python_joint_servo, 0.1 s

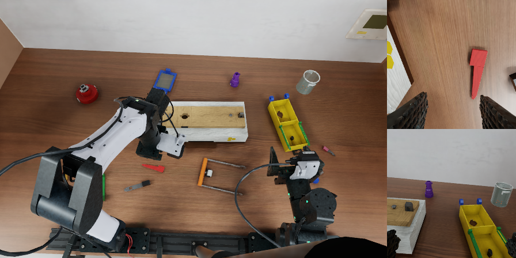R joints -5 2 1 -4 -9 -4, 240 -244 186, 100 6 -8, 7 -100 7, 89. L joints -20 94 64 -60 3 81, 262 143 86, -1 -6 -100, -98 18 0, 43. Camera -32 33 836, 45 0 -89, 3 -100 2
right.servo_j([-0.094, 0.027, 0.019, -0.067, -0.158, -0.075])
right.gripper.move(0.089)
left.servo_j([-0.343, 1.644, 1.117, -1.041, 0.057, 1.418])
left.gripper.move(0.043)

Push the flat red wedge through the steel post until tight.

left.servo_j([-0.330, 1.560, 0.997, -1.016, 0.004, 1.467])
left.gripper.move(0.042)
